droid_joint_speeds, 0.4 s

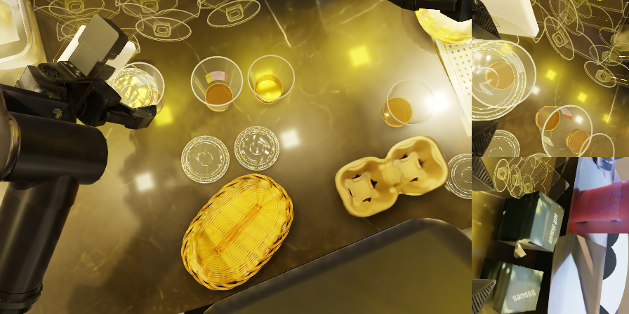R joints 0 -17 -19 -137 9 75 45, 485 -347 280, 80 18 -57, 23 -97 2, 103. L joints -24 31 -34 -114 -22 73 -66, 452 132 135, 22 -39 -89, -87 -50 0, 96. Camera 166 29 902, 15 -5 -99, -30 -95 0

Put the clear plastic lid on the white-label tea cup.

[0.00, 0.00, 0.00, 0.00, 0.00, 0.00, 0.00, 0.00, 0.00, -0.03, 0.01, 0.03, -0.04, -0.02, -0.02, 0.13]
